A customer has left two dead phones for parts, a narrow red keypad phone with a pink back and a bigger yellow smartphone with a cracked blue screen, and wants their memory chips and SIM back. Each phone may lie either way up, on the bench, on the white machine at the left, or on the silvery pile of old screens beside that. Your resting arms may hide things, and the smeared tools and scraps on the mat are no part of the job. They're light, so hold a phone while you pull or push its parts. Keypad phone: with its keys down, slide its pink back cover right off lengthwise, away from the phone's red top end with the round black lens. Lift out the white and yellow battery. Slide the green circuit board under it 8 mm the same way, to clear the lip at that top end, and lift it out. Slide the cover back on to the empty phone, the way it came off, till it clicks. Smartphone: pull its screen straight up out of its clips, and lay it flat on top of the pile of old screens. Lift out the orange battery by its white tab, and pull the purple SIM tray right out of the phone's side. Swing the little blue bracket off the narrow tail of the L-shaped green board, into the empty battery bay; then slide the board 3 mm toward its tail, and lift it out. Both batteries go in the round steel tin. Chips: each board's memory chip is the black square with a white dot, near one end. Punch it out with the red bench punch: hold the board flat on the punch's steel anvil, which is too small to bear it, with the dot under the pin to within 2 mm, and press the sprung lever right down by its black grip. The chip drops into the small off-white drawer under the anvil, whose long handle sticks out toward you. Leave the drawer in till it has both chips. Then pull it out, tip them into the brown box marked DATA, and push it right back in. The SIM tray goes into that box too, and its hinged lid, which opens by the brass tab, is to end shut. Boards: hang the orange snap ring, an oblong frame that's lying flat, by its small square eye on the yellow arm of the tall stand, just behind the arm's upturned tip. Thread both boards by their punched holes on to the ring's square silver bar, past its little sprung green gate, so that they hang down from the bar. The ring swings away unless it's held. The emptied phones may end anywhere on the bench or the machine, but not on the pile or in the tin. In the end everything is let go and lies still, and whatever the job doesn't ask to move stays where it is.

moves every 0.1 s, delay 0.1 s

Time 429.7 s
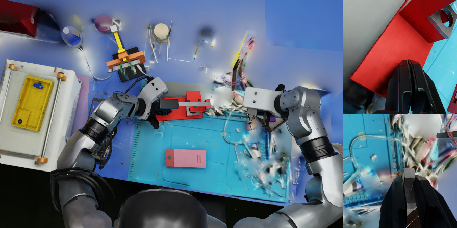C583 R554696279470595507522500597010e572643231 L498715280572570503549452427000e445666243

R503496504501503502491
R502494505502502501491
R502494506503502501491
R503494506503502501491
R503494506502502501491
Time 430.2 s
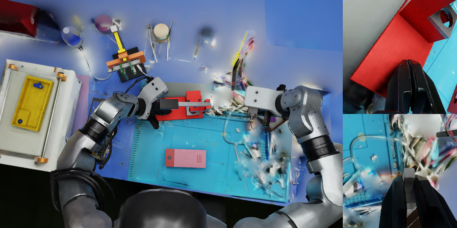C583 R554697279470595506524501597010e572642231 L498715280572570503549452427000e445666243

R502494505
R503494505502502501491
R502494504
R502494505
R502494505
R501495505
R501495505
R501495505
R501495504
R501495504
R501495504
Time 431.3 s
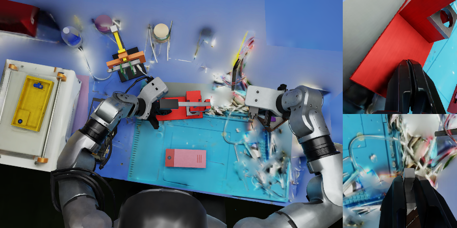C583 R554696279469595507524501597010e573641231 L498715280572570503549452427000e445666243

R502495504
R502495504
R501496504
R501496504
R501496504
R501496503
R501497503
R501497503
R501497503
R501497503
R501497503
R501497503
R501497503
R501497503
R501497503
R501497503
R501497503
R501497503
R501497503
